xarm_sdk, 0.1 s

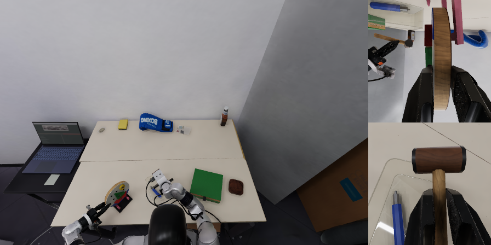R 345 88 109, 68 39 -62, 57 -81 13, 13. L 205 354 122, 74 -59 -32, 60 80 -8, 16. Camera -62 -44 1023, 69 -2 -73, -3 -100 0
right.set_servo_cartesian([344.9, 88.0, 109.0, 168.6, -50.9, 44.0])
right.set_gripper_position(133)
left.set_servo_cartesian([205.3, 354.1, 121.9, -165.5, 70.8, 157.0])
left.set_gripper_position(166)

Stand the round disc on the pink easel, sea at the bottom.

right.set_servo_cartesian([338.3, 97.0, 103.0, 176.1, -47.4, 35.4])
right.set_gripper_position(0)
left.set_servo_cartesian([202.1, 356.0, 120.1, -168.5, 70.7, 153.7])
left.set_gripper_position(0)
